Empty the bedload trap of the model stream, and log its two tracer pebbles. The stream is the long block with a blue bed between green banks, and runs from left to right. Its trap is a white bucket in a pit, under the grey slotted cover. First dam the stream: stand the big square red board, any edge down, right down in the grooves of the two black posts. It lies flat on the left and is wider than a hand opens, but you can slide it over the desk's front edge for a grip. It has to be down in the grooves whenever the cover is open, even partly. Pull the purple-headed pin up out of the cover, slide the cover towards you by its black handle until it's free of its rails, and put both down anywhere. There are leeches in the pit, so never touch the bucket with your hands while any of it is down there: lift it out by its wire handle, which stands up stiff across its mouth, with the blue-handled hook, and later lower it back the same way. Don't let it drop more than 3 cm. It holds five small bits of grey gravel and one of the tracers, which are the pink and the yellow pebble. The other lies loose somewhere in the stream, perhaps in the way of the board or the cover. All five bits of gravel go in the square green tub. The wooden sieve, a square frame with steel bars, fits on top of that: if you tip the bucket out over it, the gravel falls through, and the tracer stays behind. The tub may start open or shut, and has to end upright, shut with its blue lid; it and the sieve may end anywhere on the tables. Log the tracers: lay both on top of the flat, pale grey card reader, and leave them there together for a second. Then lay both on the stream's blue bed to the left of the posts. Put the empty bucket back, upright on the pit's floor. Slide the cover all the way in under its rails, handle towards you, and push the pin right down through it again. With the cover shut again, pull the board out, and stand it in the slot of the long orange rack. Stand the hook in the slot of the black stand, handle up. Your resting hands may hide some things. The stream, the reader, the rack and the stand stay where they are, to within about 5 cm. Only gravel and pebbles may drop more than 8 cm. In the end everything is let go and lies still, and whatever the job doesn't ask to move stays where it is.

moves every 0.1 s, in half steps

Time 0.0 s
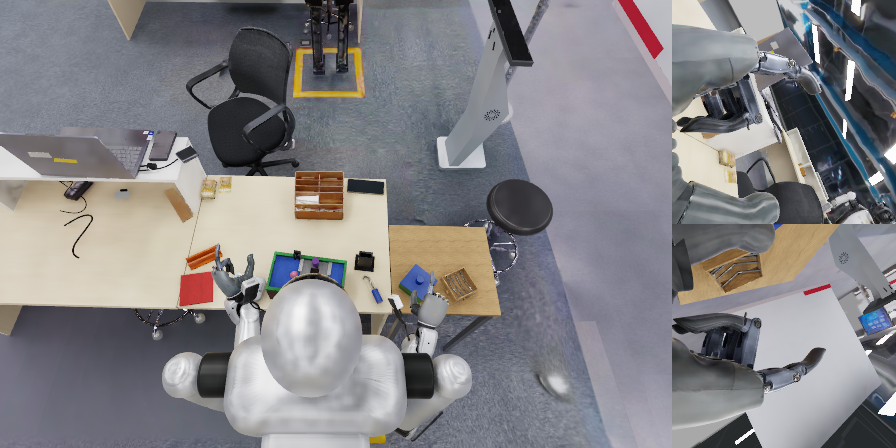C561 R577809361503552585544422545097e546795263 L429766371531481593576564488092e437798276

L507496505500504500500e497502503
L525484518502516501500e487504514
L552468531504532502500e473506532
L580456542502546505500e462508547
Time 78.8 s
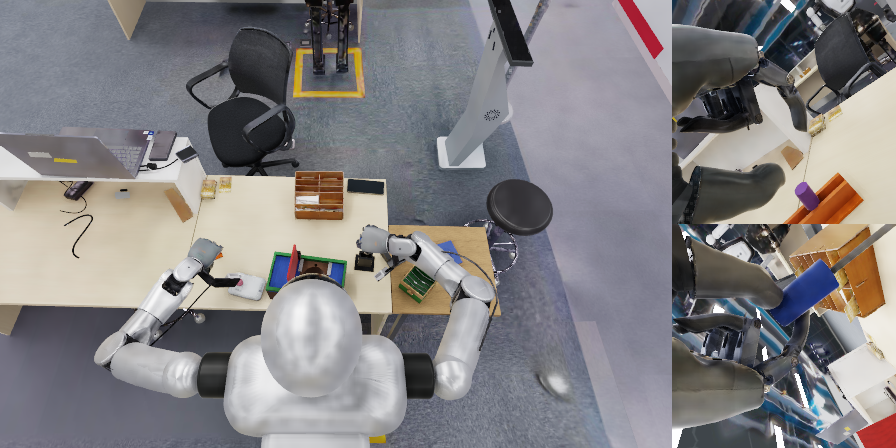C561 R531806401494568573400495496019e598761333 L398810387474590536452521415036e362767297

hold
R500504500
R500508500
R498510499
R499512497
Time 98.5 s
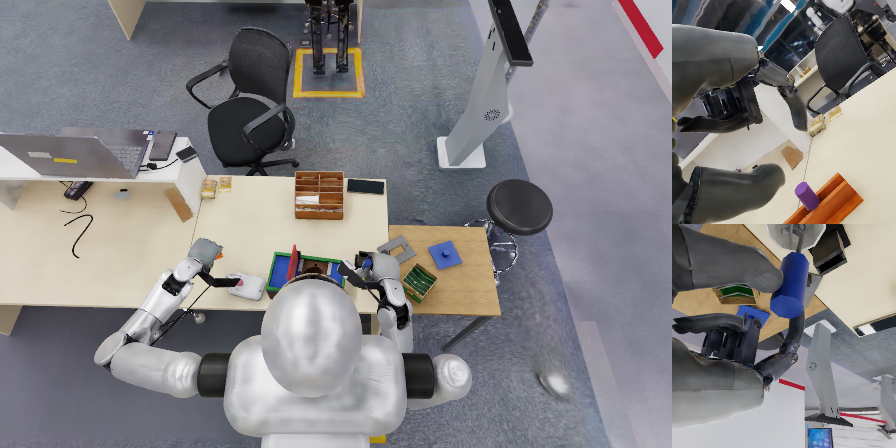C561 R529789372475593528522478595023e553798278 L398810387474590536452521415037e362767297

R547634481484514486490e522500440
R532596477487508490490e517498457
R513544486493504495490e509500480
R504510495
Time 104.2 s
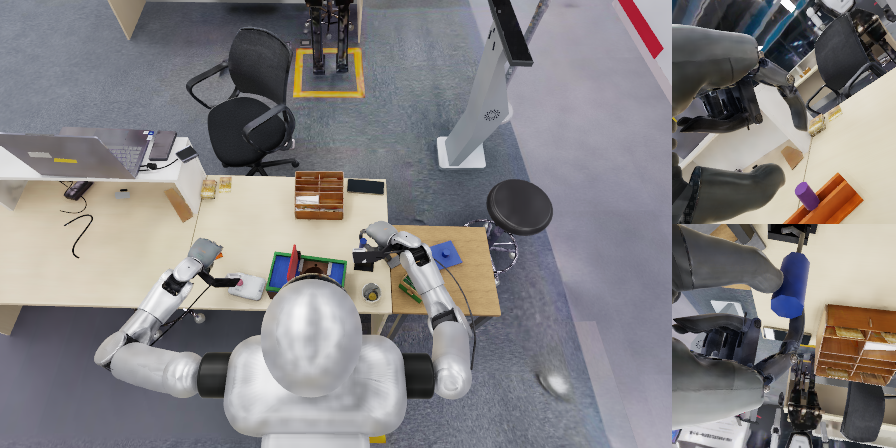C561 R529804398472596502447483583023e587783319 L398810387474590536452521415037e362767297

R515500511e510488511
R503498503
hold
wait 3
R500508500500498500490
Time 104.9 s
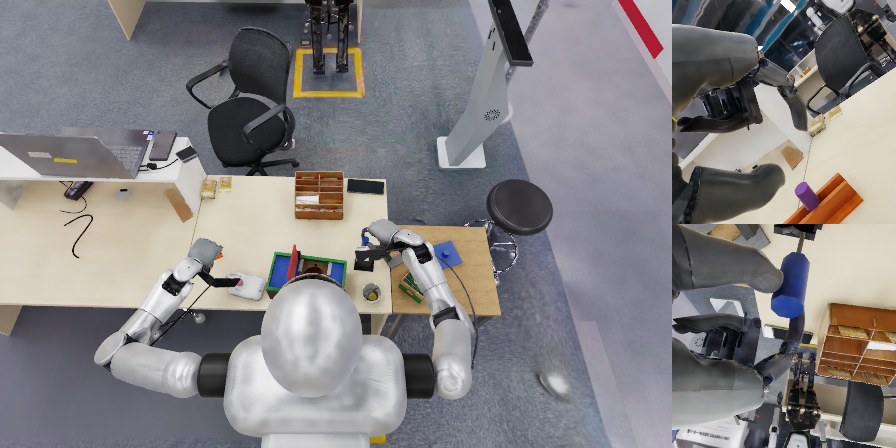C561 R530804399473596502446483583023e588782320 L398810387474590536452521415037e362767297

R497516501498494499490
R499524502
R499524502
R498528499
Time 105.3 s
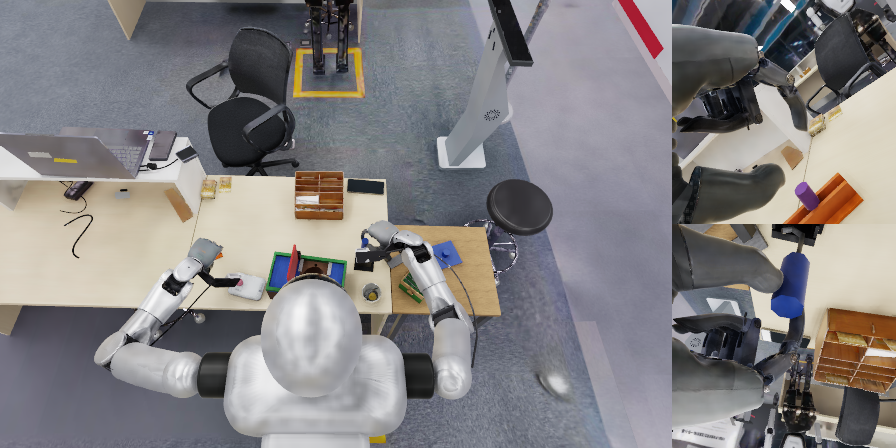C561 R531808400473596501444483582023e587781321 L398810387474590536452521415037e362767297

R497524497
R497526497
R497530497
R497534497
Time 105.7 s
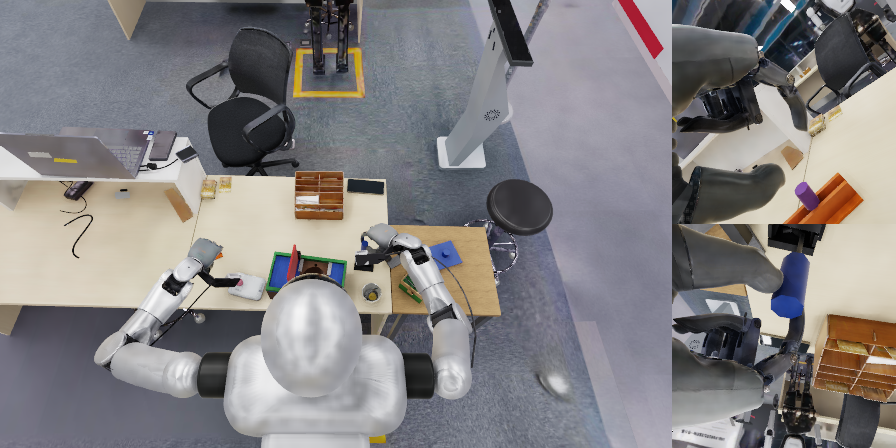C561 R531813400473596501445483582023e586782321 L398810387474590536452521415037e362767297

R497526497
R497524497e504498502
R497528497e503496503
R505528502
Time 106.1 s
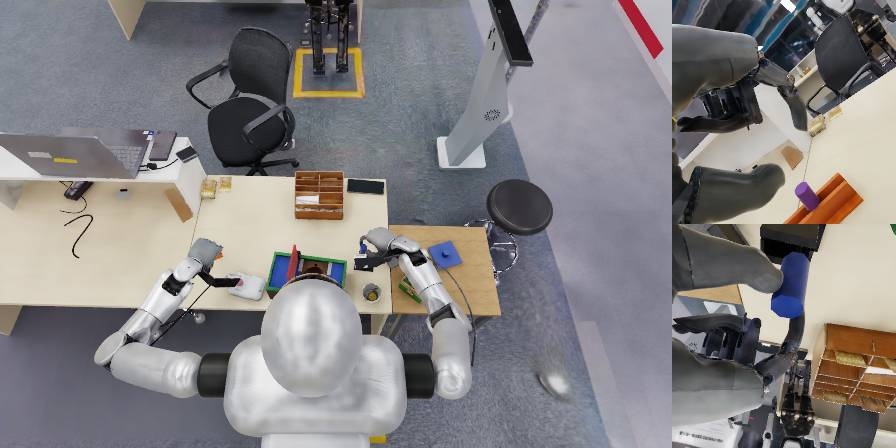C561 R530819399473596501444484581023e586782321 L398810387474590536452521415037e362767297

R502520501
R498518499
R496520498
R496512498500500500521
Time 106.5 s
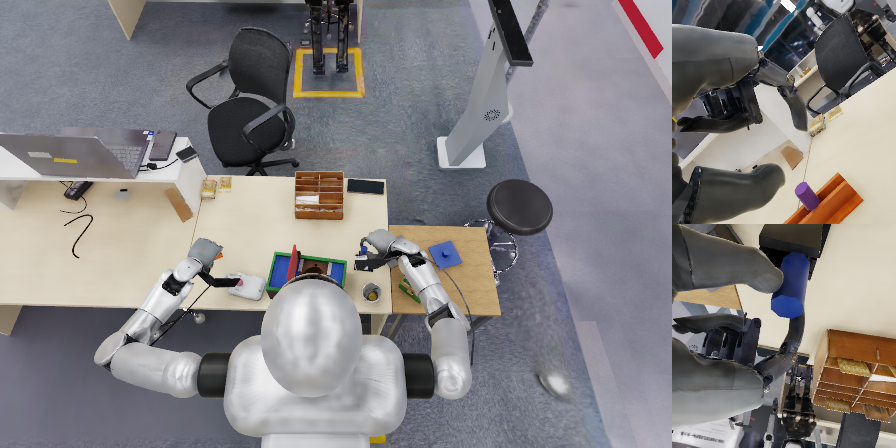C561 R531823400473596501445484582023e585782321 L398810387474590536452521415037e362767297

R496502498500500500521
R498500499500500500515
hold
hold
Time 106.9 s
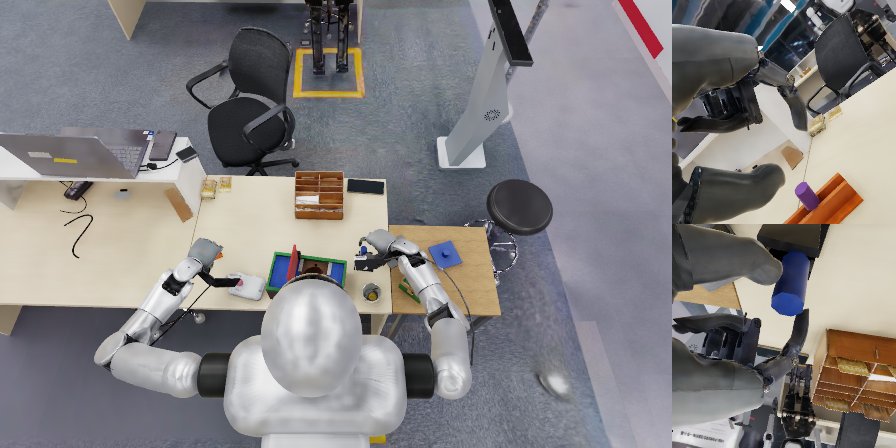C561 R530823400473596501444484582034e585782321 L398810387474590536452521415037e362767297

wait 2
R500466496503498497500
R501432492508496497500
R509440484519494495493
R516468474526492490493
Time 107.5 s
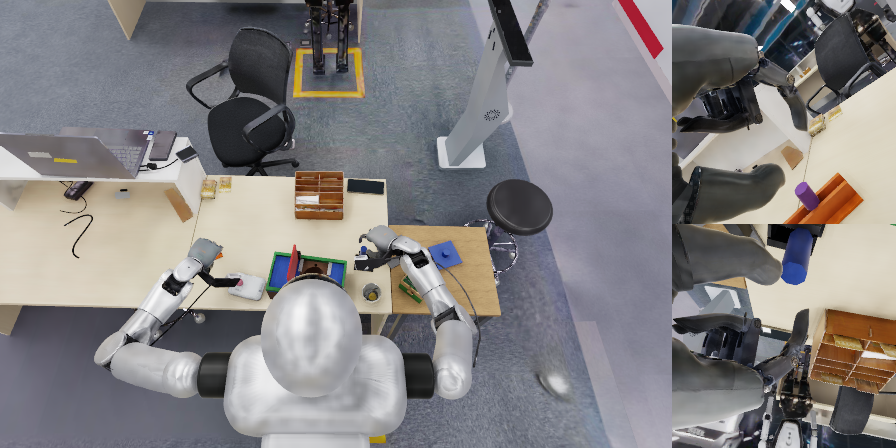C561 R530812397476597510441477578034e590782319 L398810387474590536452521415037e362767297

R517484466528492486490e549498469
R517484466528490486491e549494469
R515492480517494492500
R510500493
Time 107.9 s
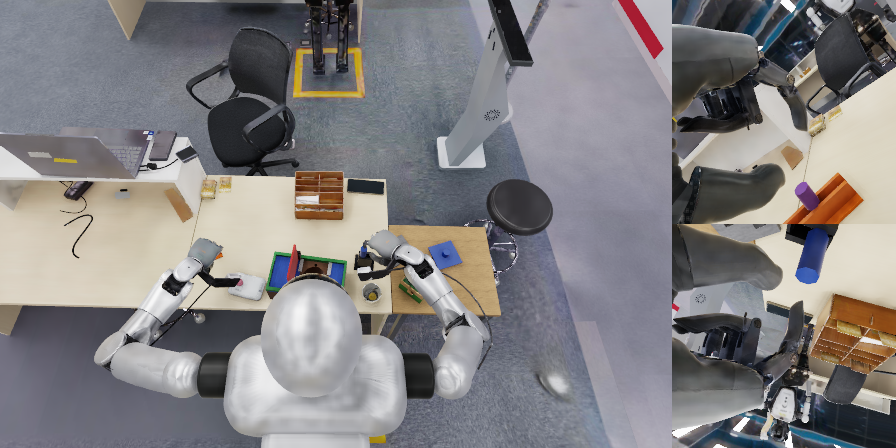C561 R533809393482595523436470571024e597782314 L398810387474590536452521415037e362767297

hold
hold
hold
R504510495502500496500e504500495
R519532482509500489500e519500482
